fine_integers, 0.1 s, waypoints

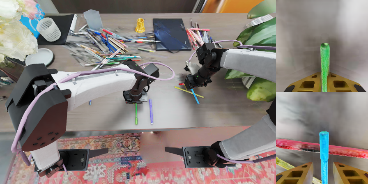R 333 -298 17, 5 1 -100, 24 -97 0, 24. L 252 0 15, 0 0 -100, 0 -100 0, 6. Camera 56 -2 553, 42 -2 -91, -2 -100 1
33266,-29844,1676,-31118,-3818,-834,2400,25196,-34,1477,31401,-47,-9,555

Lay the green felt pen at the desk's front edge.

33028,-29861,1438,-31229,-3682,-635,2486,25169,-75,1568,31384,-247,-76,0
